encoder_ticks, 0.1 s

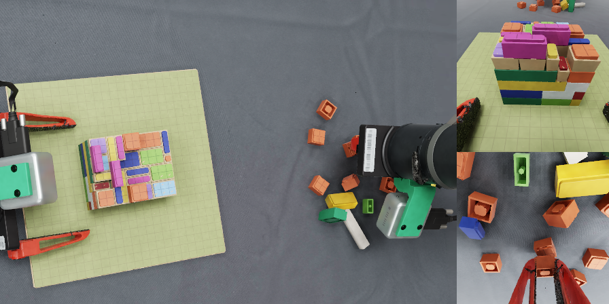R joints 16 129 -57 -35 -80 -101, 391 -266 34, 18 0 -98, 3 100 1, 15. L joints 4 139 -81 -53 17 100, 356 57 9, 10 -93 -34, -99 -11 0, 98. Camera 303 190 704, 10 -39 -91, -5 -92 39
2226,3517,1404,1653,1137,897,15,2089,3631,1125,1448,2241,3186,98

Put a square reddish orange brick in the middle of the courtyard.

2230,3515,1408,1653,1131,903,0,2096,3632,1122,1461,2237,3178,98
